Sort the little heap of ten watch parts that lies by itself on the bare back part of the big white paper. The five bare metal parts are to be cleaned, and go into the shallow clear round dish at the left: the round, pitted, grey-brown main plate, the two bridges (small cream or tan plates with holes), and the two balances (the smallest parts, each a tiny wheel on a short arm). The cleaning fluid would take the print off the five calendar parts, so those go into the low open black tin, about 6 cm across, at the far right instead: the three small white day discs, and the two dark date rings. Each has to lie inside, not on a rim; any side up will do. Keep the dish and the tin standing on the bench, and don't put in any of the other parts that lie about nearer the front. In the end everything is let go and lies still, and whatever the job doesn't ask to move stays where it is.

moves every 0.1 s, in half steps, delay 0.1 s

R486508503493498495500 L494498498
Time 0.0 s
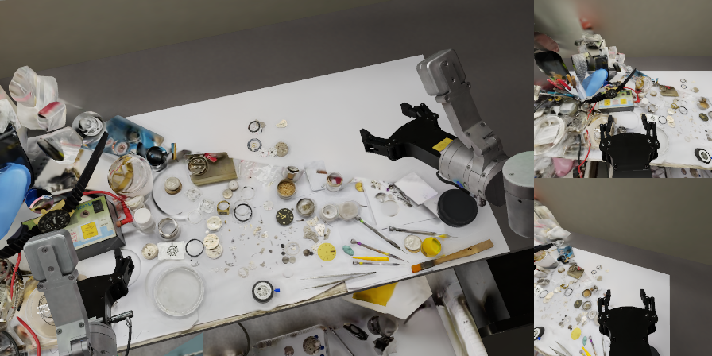C566 R544677349455557568583499556071e621667250 L440680296473558577595502531070e471671174

R472514504489496491500 L492496494
R448518511480494485466 L480492490
R432526513474492480466 L474490485
R422530526469490470477e477432681 L464486478e459476474
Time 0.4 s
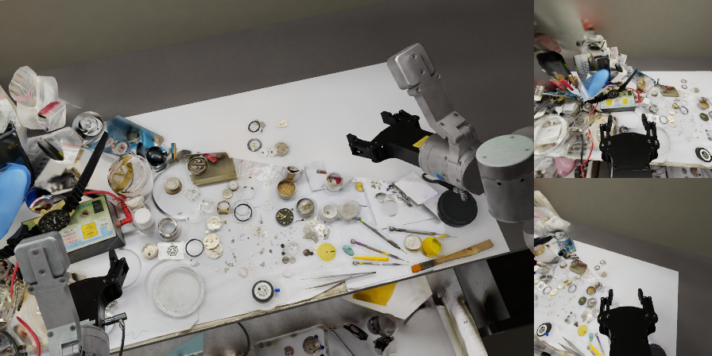C566 R537681348457568559581501558051e617666260 L438679295474558577595502531070e469670173

R413536531463488463494e450404698 L458484476e452470469
R405542536459486459500e414388692 L452482476
R404544543458488456500e381368676 L456482475
R419532549467490460500e376366641 L460486477
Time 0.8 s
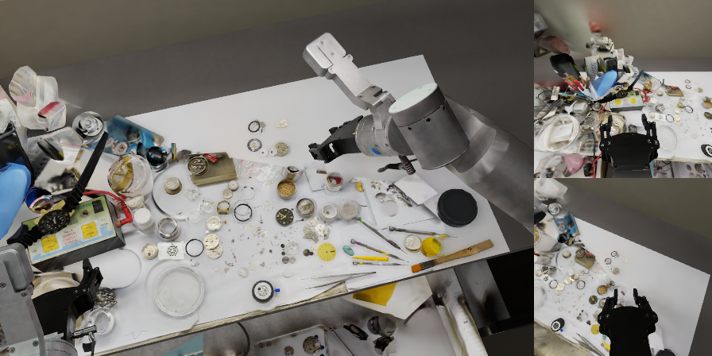C566 R521692348468588534576502565037e608653288 L430676290474558577595502531070e462666168

R430516549476492470500e381370598 L463488480e464468472
R452506536489496485500 L476494486e465468475
R470502526499500493500 L479496489
R482506506 L492500494
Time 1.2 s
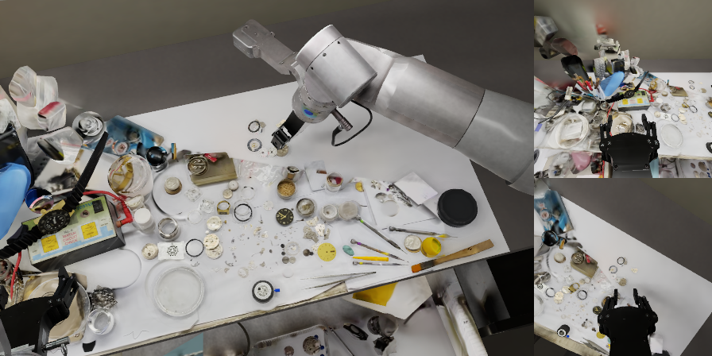C566 R509698355483597518573500568037e589634306 L425673287474558577595502531070e457661164

R494502500e493486506 L494500498
Re501488507
R502498505
hold
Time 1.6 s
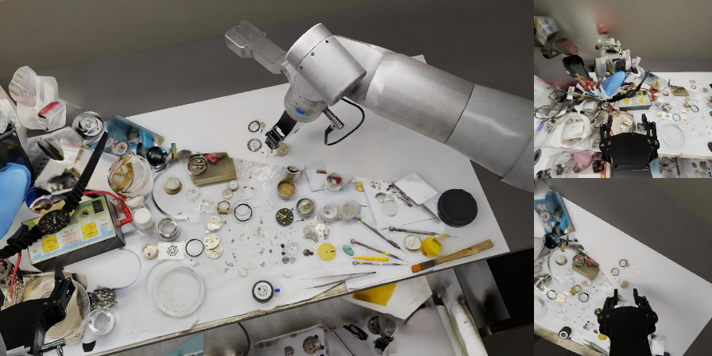C566 R507698355483597517573500569037e587632306 L424673287473558577595502531070e456660164

hold
hold
hold
R491508496501492498489
R483516493499486497489
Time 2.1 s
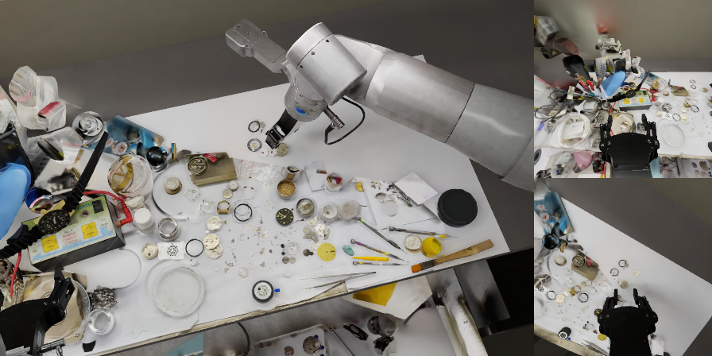C566 R507699355483597517572500569035e586631307 L424673287473558577595502531070e456660164

R473524487497476497493
R472528490498470495500
R476520494500476496500
R482512497502484496500
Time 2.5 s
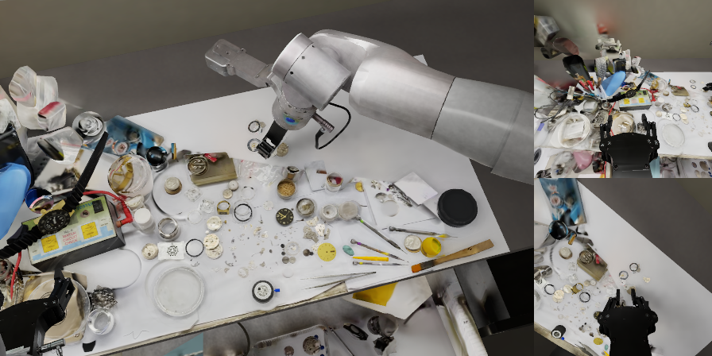C566 R502705352483598512558501581027e581626308 L424673287473558577595502531070e456660164

R490506498501494498500e483476504
R496502498e491482505
R501496507
R498498504
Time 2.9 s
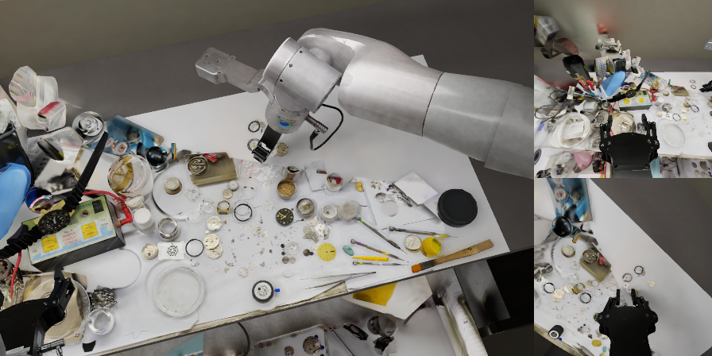C566 R500706352483598511556500583027e579623308 L424673287473558577595502531070e456660164

hold
hold
hold
hold
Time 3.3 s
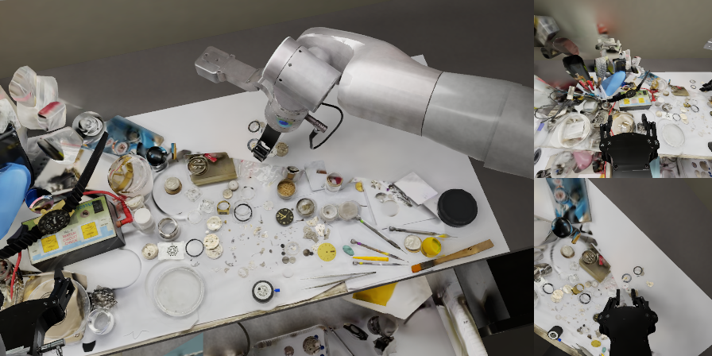C566 R500705352483598512556500583027e578623308 L424673287473558577595502531070e456660164

hold
R497504503
R494510504
R496508505
R496508505e486480503
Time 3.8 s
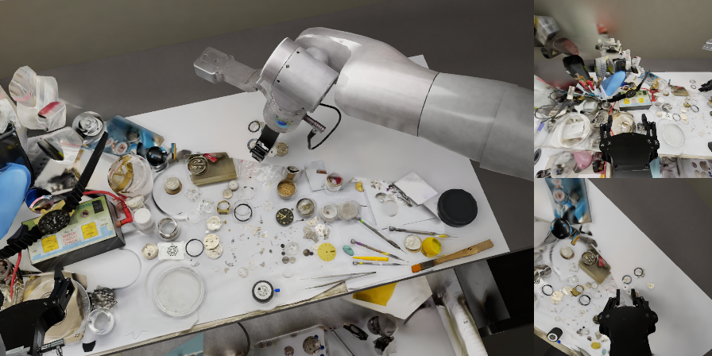C566 R500707352483598511556500583027e577622308 L424673287473558577595502531070e456660164

R495510507e484476502
R497508512
R497506507
R497510503
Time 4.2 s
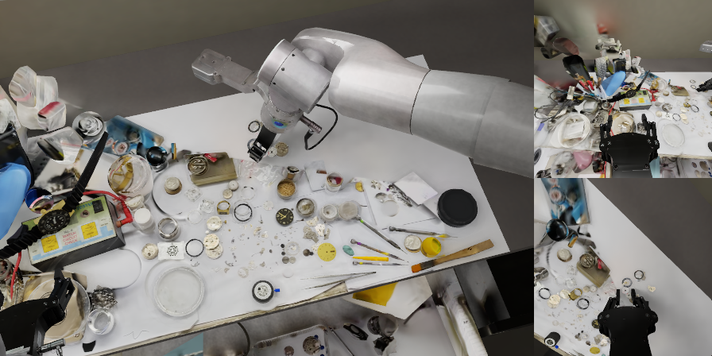C566 R498709353483598511556500583027e574620308 L424673287473558577595502531070e456660164

R497512503
R497510501e487488499
R500510500e491484501
R504504506
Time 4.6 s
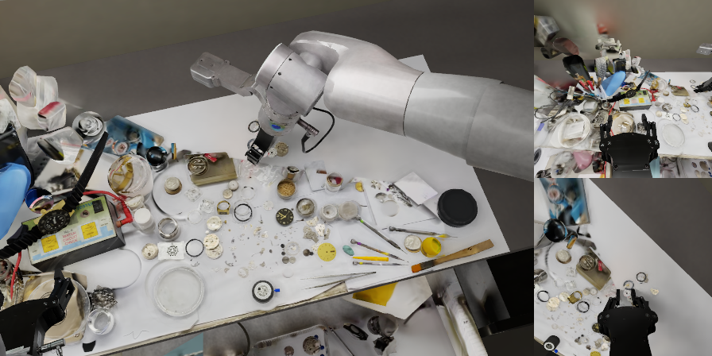C566 R498711353483598511557501582027e572619308 L424673287473558577595502531070e456660164

R500504504
R500506500
R500508500
R503510499
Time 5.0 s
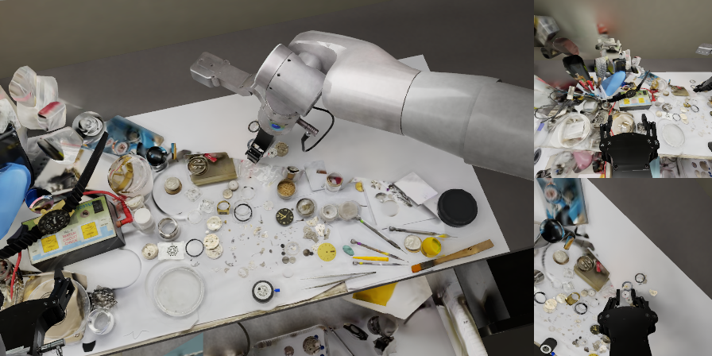C566 R498711354483598512556500583027e571618308 L424673287473558577595502531070e456660164

R503512499
R500500500
R500500500
R501496498
